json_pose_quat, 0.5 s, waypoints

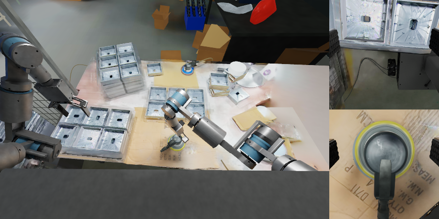R 409 -78 103, 16 -19 -97, -76 -65 0, 92. L 405 409 326, -1 0 -100, 1 -100 0, 92. Base. Camera 56 0 895, 56 1 -83, 1 -100 0
{"right": {"position": [0.409, -0.078, 0.103], "rotation": [0.055, 0.900, -0.417, 0.114], "gripper": 0.092}, "left": {"position": [0.405, 0.409, 0.326], "rotation": [0.000, -1.000, -0.005, 0.003], "gripper": 0.092}, "base": [0.000, 0.000, 0.000]}

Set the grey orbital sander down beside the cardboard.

{"right": {"position": [0.401, -0.071, 0.051], "rotation": [0.058, 0.893, -0.433, 0.113]}, "left": {"rotation": [0.001, -1.000, -0.005, 0.003]}}
